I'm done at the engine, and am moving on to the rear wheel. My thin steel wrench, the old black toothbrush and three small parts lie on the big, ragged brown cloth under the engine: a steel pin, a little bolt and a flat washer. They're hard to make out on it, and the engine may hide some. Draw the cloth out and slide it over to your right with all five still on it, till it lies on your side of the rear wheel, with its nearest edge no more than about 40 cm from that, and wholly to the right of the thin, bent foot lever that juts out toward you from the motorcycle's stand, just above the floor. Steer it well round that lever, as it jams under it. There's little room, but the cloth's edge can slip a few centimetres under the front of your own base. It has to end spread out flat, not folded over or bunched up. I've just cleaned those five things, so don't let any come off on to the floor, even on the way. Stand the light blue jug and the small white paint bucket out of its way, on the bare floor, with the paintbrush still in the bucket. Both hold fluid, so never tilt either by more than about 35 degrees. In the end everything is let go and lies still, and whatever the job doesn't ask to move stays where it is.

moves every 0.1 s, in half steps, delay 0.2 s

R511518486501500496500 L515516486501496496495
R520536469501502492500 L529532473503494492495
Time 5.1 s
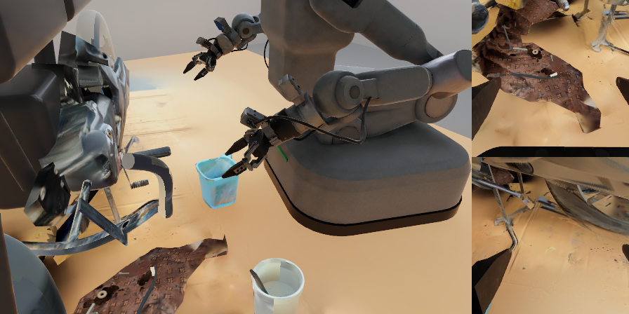C530 R456604586428556459450500587102e600551630 L494607428420560503504501600102e635565467

R526548458502502490490 L542546459504490489489e518466481
R529548454499502492490e497492508 L543548455504490489492e522460471
R521536465499502494493e495488513 L536540468502492490494
R525540464501500492490 L535538466502492490489
R528546460502500490492 L539542463504490489490e510472477
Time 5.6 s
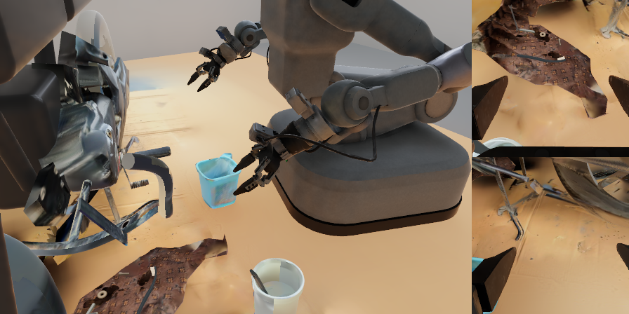C530 R461613578431561461452502588093e600551630 L502616421424565500498498600091e638560464

R531550453500502490494 L545550455505490487493e512468470
R518532469501502494500 L534536472502494490500
R518534469501502492491e483504515 L532534471503492492490
R523544466501502492492e479508516 L537540464504490491490e506480479
R531552453500500490494 L547550456504490489493e505474470
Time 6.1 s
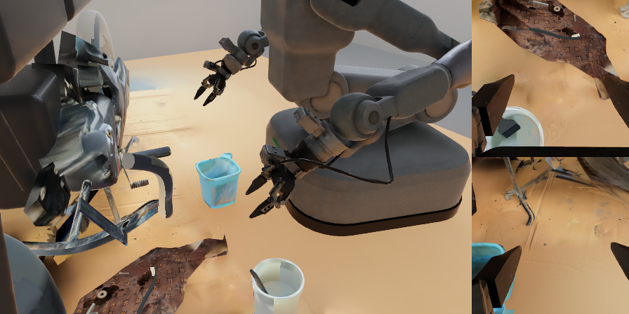C530 R468624569435566462453504588084e599553630 L510625413430572497491496600080e640555460

R520536471501502492500 L531534475503494492500
R518534471501502494491 L531536473504492491490
R523544466501502492491e483520503 L536542468504492489490e501484474
R530554457502502488494e479526502 L544548457504490489493e500478465
R520536471501500494500 L533534474501494492500
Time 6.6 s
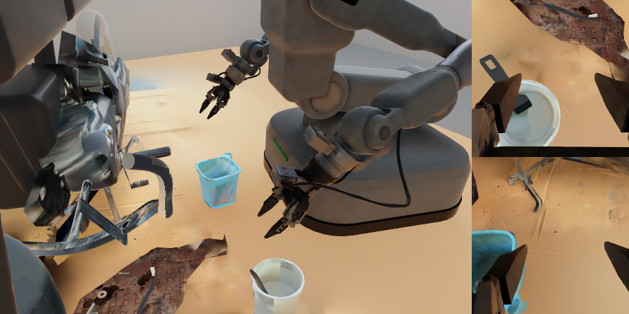C530 R473634561440571464454506589072e596557630 L518634405436577494483494598066e640552456

R518534469501500494492 L533536474504494491490
R525546466502502490492 L536542468504492489490
R528552456500502490494e484534487 L544550457504490489493e496482465
R519536473501502494500e479520502 L529534475503492492500e498474465
R517532475503502494493 L533532476502494490492
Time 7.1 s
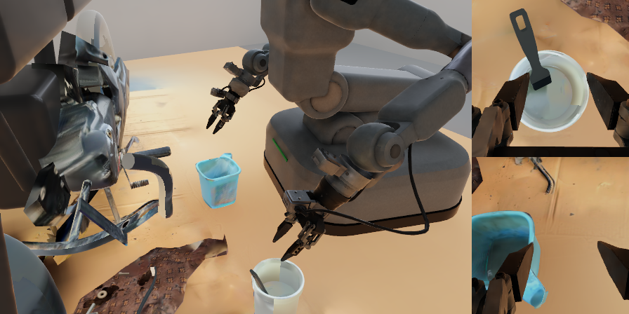C530 R480645551445576465456509589062e593564628 L527644396443582492476493597054e640550450

R517534473503502494493 L530532479503494492492
R520534471501500494495e485522493 L531532473503494492495
R514528480501500494500e481516505 L524526482503494494500e496478469
R509522485501500496495 L517520485503496494494e496472465
R508518489500502498495 L522520490501498494494
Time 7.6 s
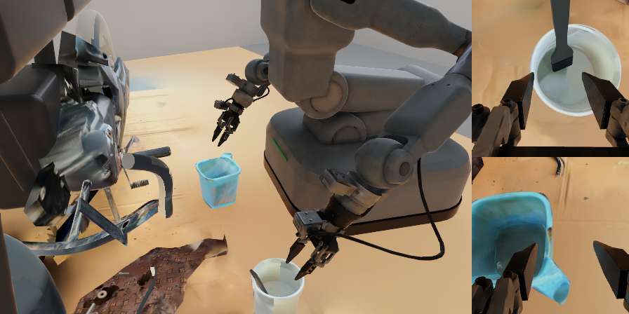C530 R484653544449579467457510590055e590569626 L534651389449585491470492595046e639547444

R508516491502502498500 L518518489
R506512491e479508512 L514514492501498496500e496480477
R503510492500500498500e472508519 L511512494e495476471
R503510494 L511510494501498496500
R503510494502500498500 L515514495
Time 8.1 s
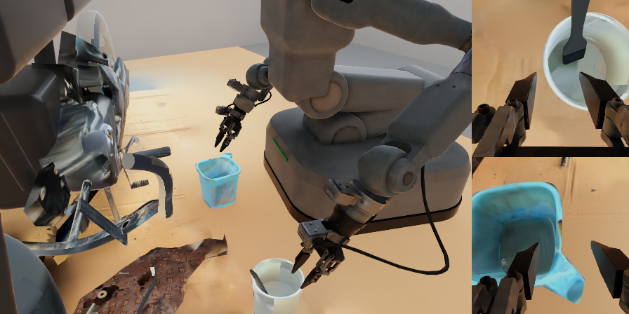C530 R486657541450581468458511590051e588571626 L536654387451587491468492594040e638543438

R505510495 L509510494e494482479
R503506496e477504516 L505506495e495476475
R500504500e476502520 L508506499
L508506501
L504504501
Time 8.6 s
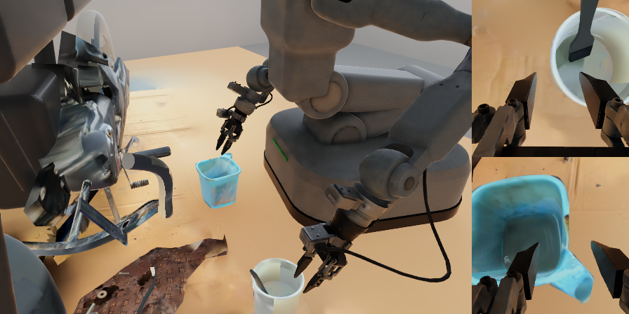C530 R488659540452581468458511590051e584572627 L538656385453588490467492594040e637539434

hold
hold
hold
hold
hold
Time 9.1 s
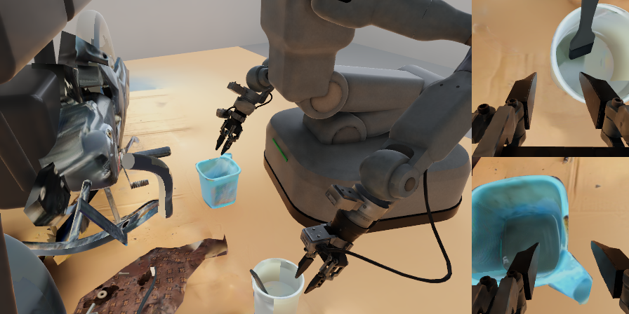C530 R487659540451581468458510590051e583573628 L539656385453588491467492594040e636539433

R492512499 L492512497500500498500
R483524495 L485526493
R474538489498498498500 L476540489
R469546482e449536499 L474550485e466526461
R468548484e445534500 L472550485502498498500e465522459
R471546491 L478546488
R481534490 L483534493
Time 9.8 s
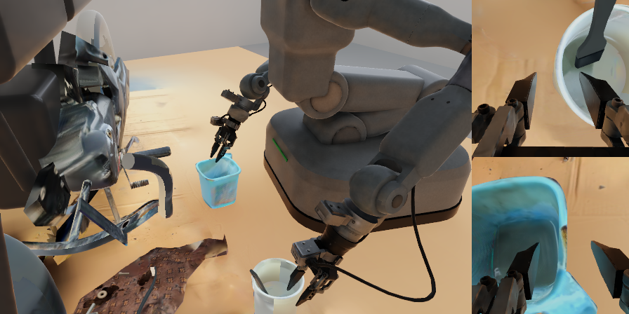C530 R481667538452582467458512590051e576578627 L534665383454588491466492594040e631544428

R488524490 L489526496
R496510489498498500460e479506504 L492512497498500500460
R501502492498498500460e484500509 L496504499498500500460
R500500500500498500461 L498500502500500502472e497494493
R500500500500500500480 L498498500500500502492e497494493
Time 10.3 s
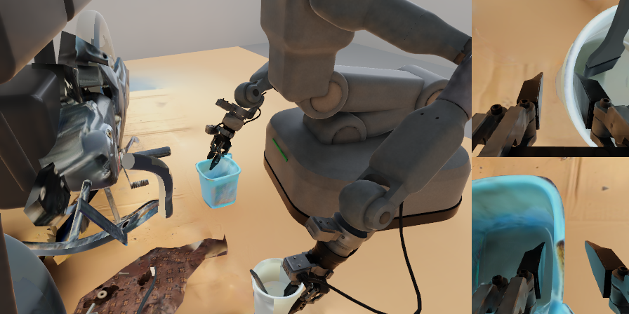C530 R478673536452582467457511590030e570583626 L531672382455589491466492594019e627548424

R498500500502500500494 L501500496500500500493
R498500502502500500495 L501500496500500500493
R497500504500500500495 L501500496500500500493
R497500504500500500495 L501500496
R498488502 L501488496
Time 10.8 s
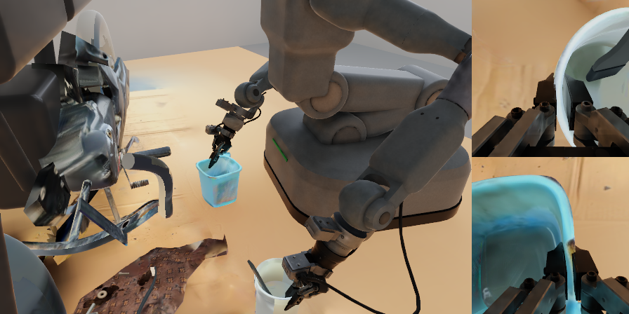C530 R478673535453582467457511590006e569583626 L530672382454588491466491594008e627547424

R500476502 L501476496
R500446498 L494444501
R500420488e489484528 L478418508
R497438485e483488523 L478442508
R495470483 L482474511e501482492
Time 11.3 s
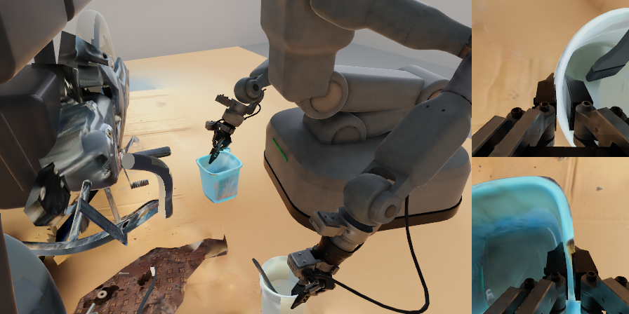C530 R478668538453583469458510590006e570581628 L533666380456589490465493593008e628544424

R501490486 L488492512e498488491
R500492488 L486494510
R500492488 L486492510
R500492490 L486492510
R500492490 L486494508
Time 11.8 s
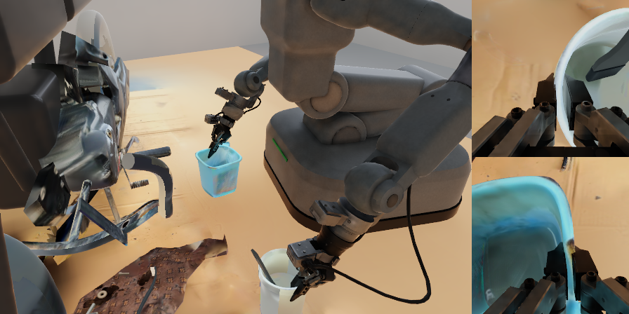C530 R478663537453582468457510590006e568580631 L532662380455589490465493593008e630540423

R499494494 L491496502
R501496496 L496498501
hold
hold
hold
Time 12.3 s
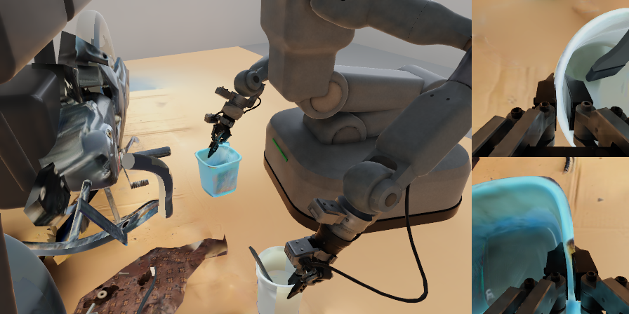C530 R477662536453582467457511590006e568579631 L531661381454588491466492594008e630540424

hold
R509500526500504500496 L514498499500496500493
R519500552500508500496 L531498500500494500493
R526504570502508500496 L539502499498492498493
R528502570500508500496e504440554 L537502499498492498493
R523502561500508498496e497444548 L529500499500494500493e509478504
R521502565502508498496 L533500496500492500493e509474504
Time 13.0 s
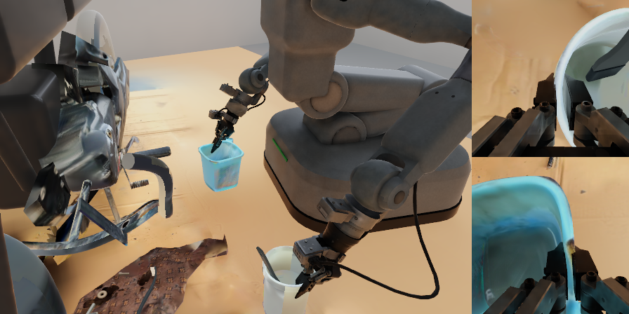C530 R481662546450581470462511592006e572572636 L536661382455588489462492592008e632539427

R522500569502510500496 L543502496498492498493
R527502574502508500496 L551502497498490498493
R520502544 L533502498500494500493
R518502546502506500496 L531500498500494500493
R520498559500508500496 L540500495498490500493
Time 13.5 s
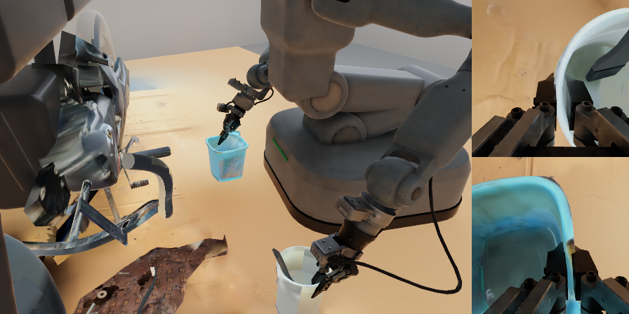C530 R486662562448582474470511595006e574558646 L544661382455588486456492589008e636535430

R527504572500508498496 L554502496498488498493
R518502548 L535502498500494498493
R519504550502506498496 L527500497500494500493
R523502561500508500496e517454507 L533498496500492500493
R527504574502508500496 L547502497500490498493
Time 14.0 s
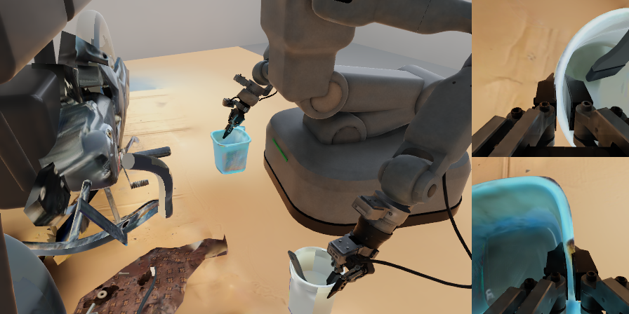C530 R491662575446581477476511596006e576547650 L552660381456588483450492586008e639533435

R521506553502506498496 L533502498500494498493
R519506552502504498496 L535502496500492500493
R519502561500506500495 L547500497498490500493
R525506572502508498495 L560504497498488498493
R527506572502508498496 L554504496500490498493
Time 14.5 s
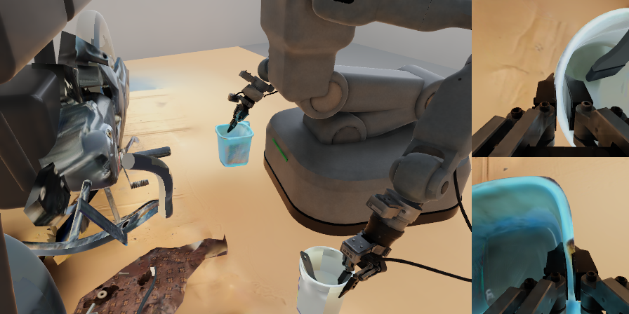C530 R495662589445581481483512598006e579537652 L559660381457588480445491583008e641531440

R527504572502508498496 L546502494500490498493
R529504576502508498495 L546500494498490498493
R519504550e517476495 L535502496498494498493
R523504551502506500496e520480489 L540502495500492498493
R530502558500508500496 L546502494500490500493
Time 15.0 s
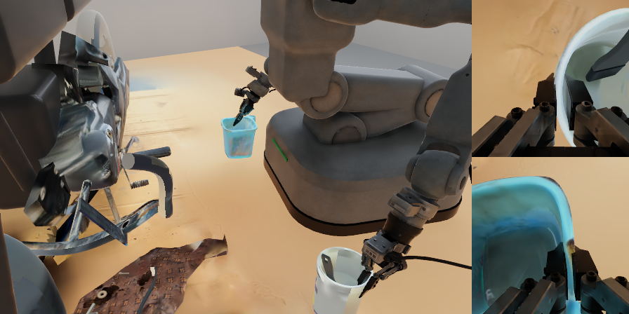C530 R501662605444581486491511599006e581526653 L570660381459588477439492579008e644529446

R541506575502510498496 L558502494498488498493
R527504550502506498496 L543502498498492498493
R533504543502506498496 L539502497500492498493
R542500546500508500496 L545502496500490500493
R557504563502510498496 L558502496500490498493
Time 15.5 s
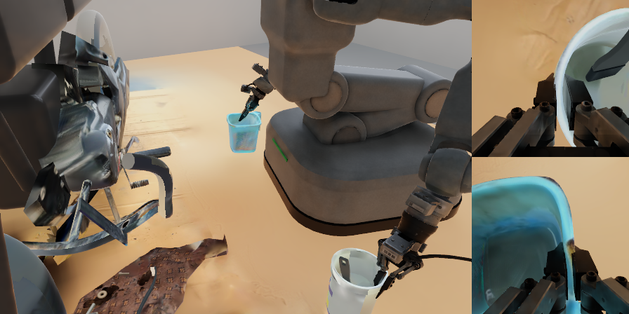C530 R507662617443581490497511599006e585521651 L578660381460588474434492575008e646528450

R541506544503506496496 L543502498500492498493
R537504539500506498496e526488482 L538500495498492498493e504500521
R545500545500506500496e533486476 L542500495498492498493
R559504558502510498496 L549502497500490498493
R560504558502510498496 L551502497500490498493
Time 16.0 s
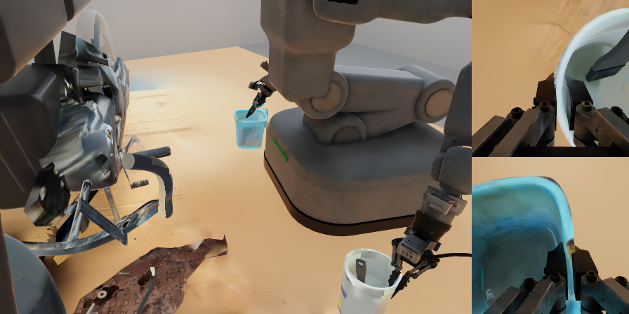C530 R517662627442581493504512599006e590517648 L586660380462588471429492570008e647527455

R559502556502508498496 L556502496498490498493
R562504560503508496495 L558502496500488498493
R543504543500506498496e524494478 L543502498500492498493
R543502541500506498496e529498475 L541500497500492498493
R548502548502508500496 L545500498500490500493
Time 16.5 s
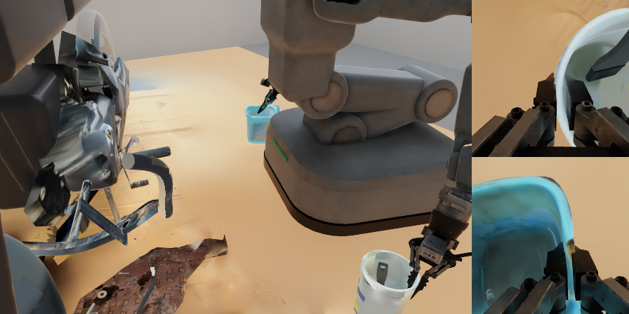C530 R530662640442581498513511599006e596513643 L596660380464588469423492564008e648526459

R558502560502510498496 L557502498498490498493
R545502543503506496496 L545504498499492496493
R545502543502506498496 L535504500500494498493
R550500548500508500496e525504474 L533506500500494500493
R564504561502510498495e530506471 L539506499500492498493
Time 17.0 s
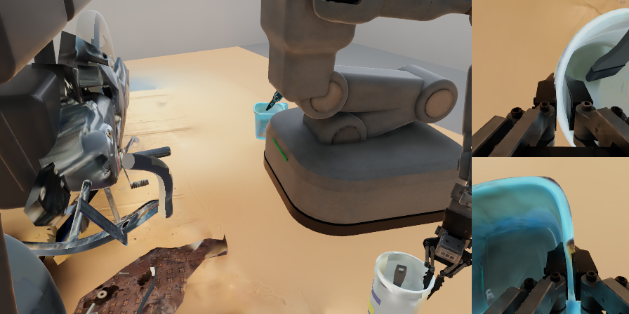C530 R540662649442581502519511598006e601512639 L604660380466588466420492559008e648526462

R543502544502508498496 L531506500500494498493
R539500542502506498496 L526510501500496498493
R547500545500508500496 L530514502500494498493
R561502556502510498496e521512475 L532516504500494498493
R560502558502510498496e521514475 L526516503
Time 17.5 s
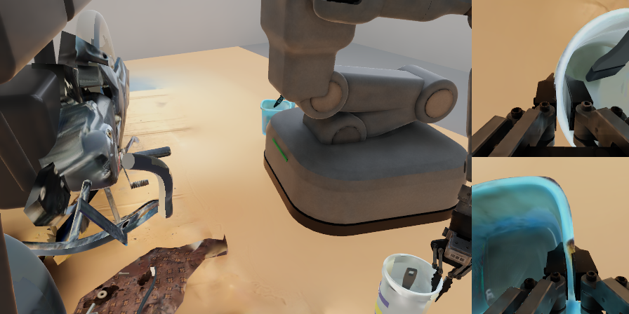C530 R551662659442581506526512596006e605514634 L609661379467588465418492556008e648527463

R559502558500510498496 L520516502
R560502560500510498496 L518518503500498498493
R543502541502506498496 L514512503
R538510536502506498496 L511516504e498500487
R534514535500506498496 L512518502e498502487
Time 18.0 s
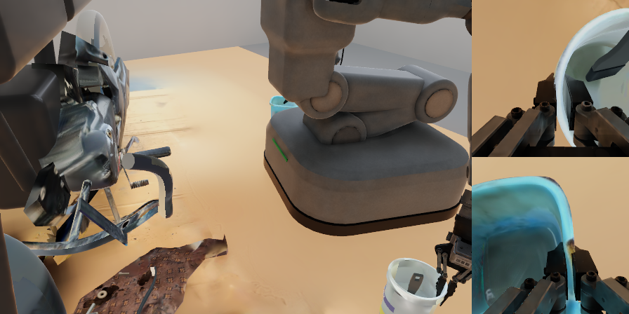C530 R564663671443581511534512593006e608517631 L612665379468588464416492554008e648529464

R538514536500506498496e508528487 L513518505
R530520524e508530487 L514516503
R517524515 L512516502
R510522512 L510514502
R511516506 L512510502
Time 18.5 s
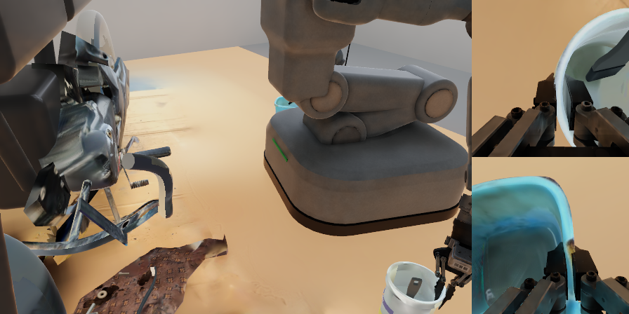C530 R570666677443581513537511592006e610523629 L612668379468588464416492554008e648530462

R511514506 L512508502
R507512505 L512506502
R506512503 L510506502
R506512503 L510506502
R505508505 L510506502
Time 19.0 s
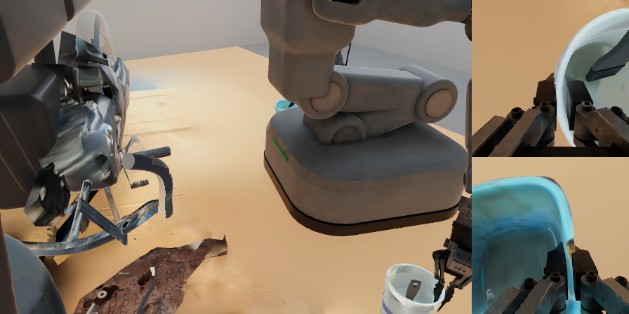C530 R570671677443581513538511592006e609528628 L612669379468588464416492554008e648532462

R507506505 L512508502
R507508505 L512508502
R506506503500500498532 L508506501500498498529
R506500503500500498531 L506502501500498498529
R507500505500500498525 L506502503502500498523
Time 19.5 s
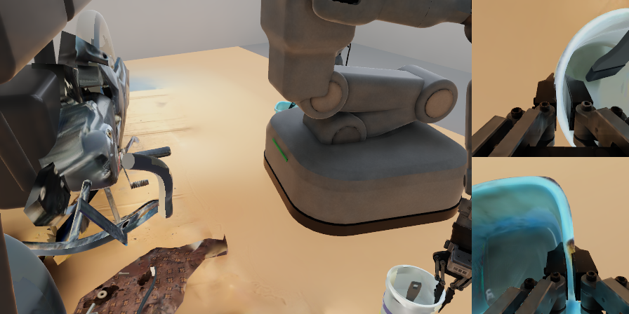C530 R571673677443581513538511592009e609530628 L613670379469588464416492554010e647532461

R509500508502500498507 L507504505502500498507
R509500508 L509504506
R506500503 L511504506
R506500503 L509504504
R504500503 L506502503
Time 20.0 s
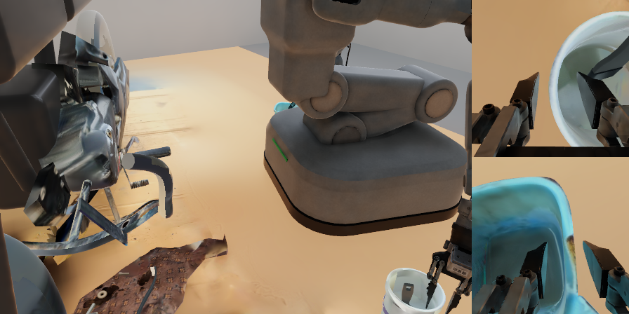C530 R570673677443581513537511592036e609530628 L612670379468588464416492554036e647532461

R504500503
hold
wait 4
R511486498 L505480507
R521470496 L510460514
R516456493 L506436513
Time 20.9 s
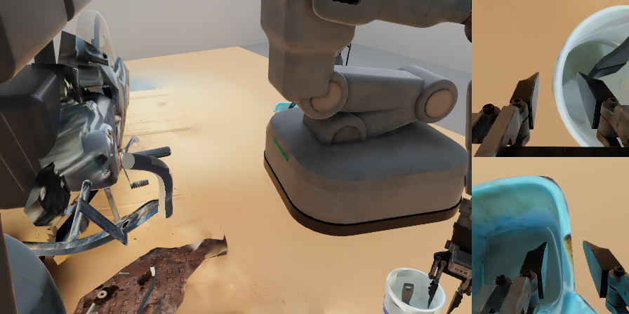C530 R571672678443581514538510592036e609529628 L614670380469588464416492553036e648531462

R500448488 L494420509
R477452490 L477420504
R465460493 L467426500
R460470495 L465440500500504500500
R445478492 L457456500500506498500
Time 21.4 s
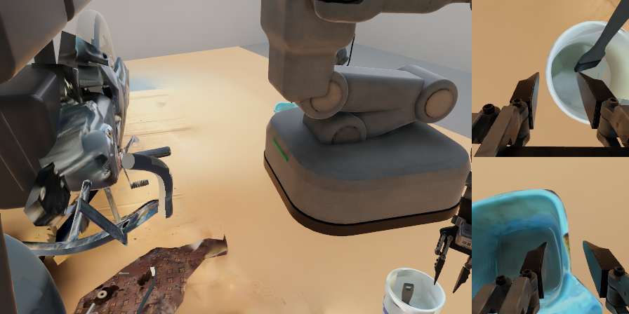C530 R573662677444582514538510592036e611519627 L614654383470589464415493553036e649518467

R431484487498498500500 L444464504500508498500
R424486484e498484502 L436468504500508498500
R425490476500494500500e503490496 L433480508501510496500
R428494470500494498500 L424490514503512496500e501514494
R432496469 L428494513503512496500e501520496
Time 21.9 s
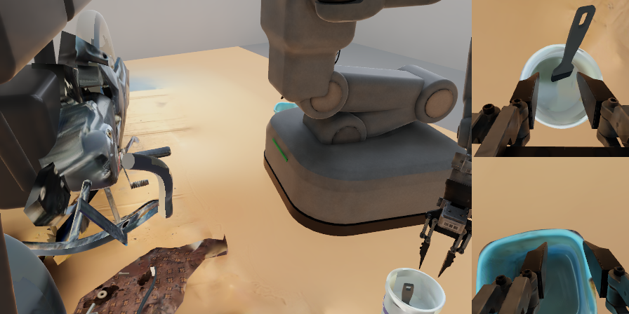C530 R560657675445582514537509592036e609513629 L603645384471590467418495557036e649511467

R436502462500492498500 L427496509500512498500
R439508454501490496500e503508496 L424502513501512496500
R433508447500490498500e507514493 L417504517503512494500
R449502466 L440502515502510498500
R451504467500496500500 L443502514502510498500
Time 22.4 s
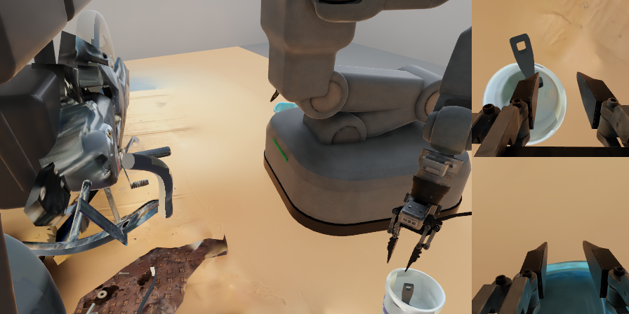C530 R546658667448584512532506595036e608512630 L587645388474592472424498565036e649514462

R450508462501494496500 L440508517503510494500e489506447
R432508449498490500500 L416508523503514496500e484506430
R454506463498494500500e505520495 L448506519502510498500
R456506465498494498500e507524493 L453510522505508497500
R444506461500494498500 L449518525503508494500e479508437
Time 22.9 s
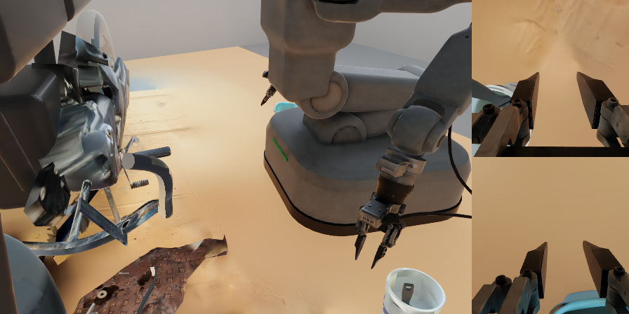C530 R534660659449585510527505596036e607514632 L572646392475594476430500571036e646517450

R426506450500492500500 L425518531503512496500e470508419
R450506460500494500500 L457514525503510496500
R454506461500494500500 L457518525502508498500
R453508459500492498500 L451528532503508496500e464514432
R434506449498490498500 L436530539505512497500e451514414
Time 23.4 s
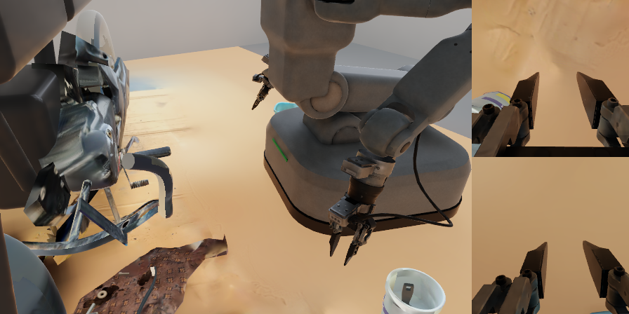C530 R524662652451587509523502597036e607519633 L561651397478595480435501576036e641519437

R458504466498494498500 L462518528503510496500
R454504461498494500500e490528508 L463520526503508496500
R451512454501492494500e484538511 L451528532503508496500e447522433
R433510443499490496500 L438532537505510497500e431524420
R451504458498494500500 L467522524503508496500
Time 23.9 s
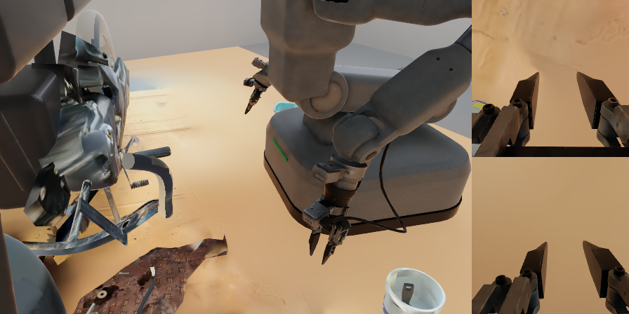C530 R514664643454589508518500598036e603524636 L549657405481597484441502581036e632524423

R460506462499494496500 L464522520501506496500
R460512454500492490500 L454530528501508494500
R441508442499490492500 L439532533503512496500e416530436
R461504458499494496500 L463522522502506498500e438510452
R461506456497494493500 L464522518501506496500
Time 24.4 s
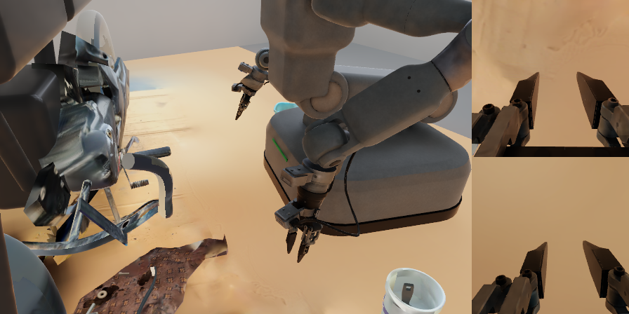C530 R504666635459591506512499599036e598533640 L539663412484598487447503585036e620530410

R461514448498492487500 L456530529503508494500
R441510436498490487500e419546542 L439530532503512496500
R460508454498494491500e425518543 L462522519500506498500
R459508456499490492500 L460522521502506498500e470546498
R463516446501492486500 L452530528503508494500e461562503
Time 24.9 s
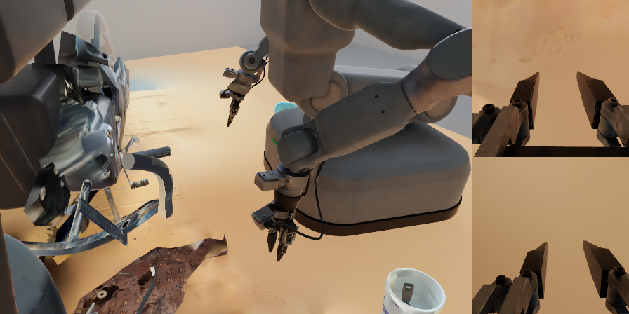C530 R493670622469595503506498600036e584544647 L527671421487599491455502589036e604541402

R448512442498492489500e412544523 L444530528503508496500
R450512442498490487500e400536524 L443530532503508496500
R453514449501488486500 L444532530501510494500e451566513
R448516442499490486500 L439532532503510496500e440558507
R462510463499494492500e405510517 L458522517500506498500
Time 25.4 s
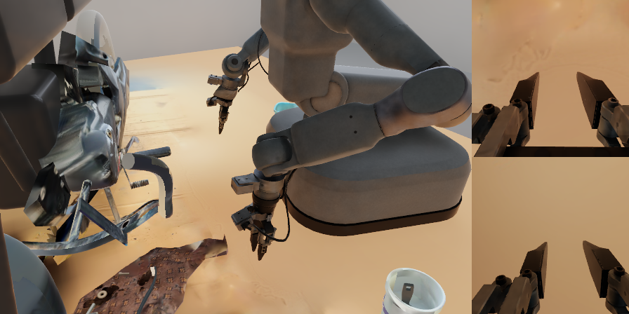C530 R486673611480598502500498600036e567553652 L518677428491599494461502592036e598556404

R463508471501492492500e406504513 L462524519501506496500
R467514457501492486500 L453530526503508494500e444540508
R450512450500490488500 L441532534503508496500e430540507
R465508471501494494500 L461520515500506498500
R468508476503494492500 L466520520503506496500
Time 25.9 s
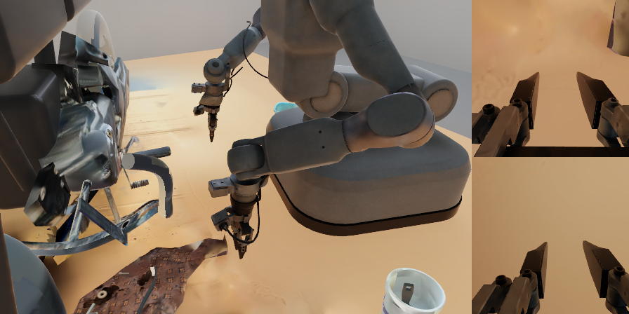C530 R476677598494600500492500600036e541560653 L504685437494600497470501595036e584569407

R474512467500494488500e405496488 L464524518501506496500e438512497
R461508468501492492500 L460524521501506496500
R467508480503494494500 L469520515501506496500
R483504485 L480512507
R486502487501498496500 L485508503
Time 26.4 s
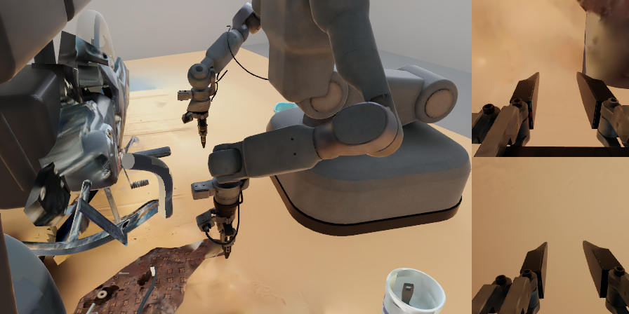C530 R469679590502600500487500599036e520561650 L495690443498600499476501597036e570574408

R490504486e457490492 L484510507500502498500e461490489
R482502487498498498500 L484510509e456486486
R487502492499498496500 L486506499
R490502488 L490506500500502498500
R492502486 L489506506e469490492
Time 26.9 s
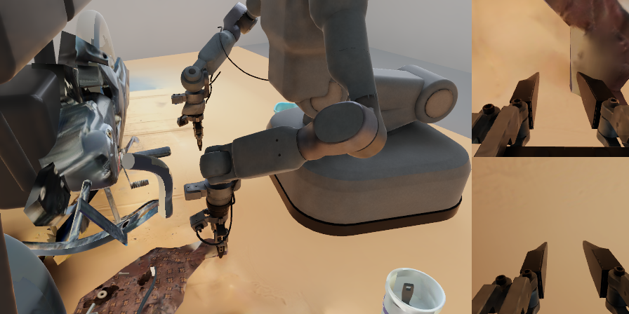C530 R466680587505600501485500599036e511560648 L491693445499600499478501598036e562574407

R494502489498498498500e469486494 L487506504e464484487
R494502489e461482493 L488506498
R489498494 L492504499
R496500497 L494502501e483490493
R499500496 L496500499e485488493
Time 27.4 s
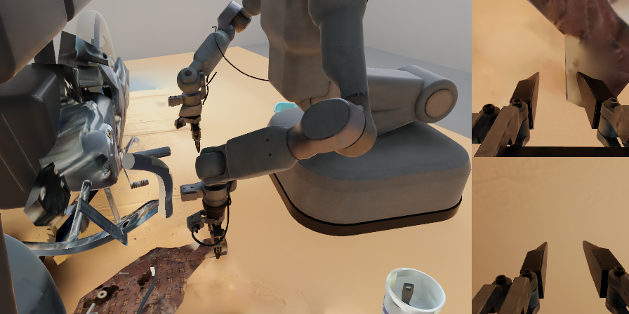C530 R464681584507600501484500599036e505559646 L489694447500600499479501598036e556572406

R499498496 L497500493
R497498495 L499500496
R497498495 L499500496
L497500495
L496500497
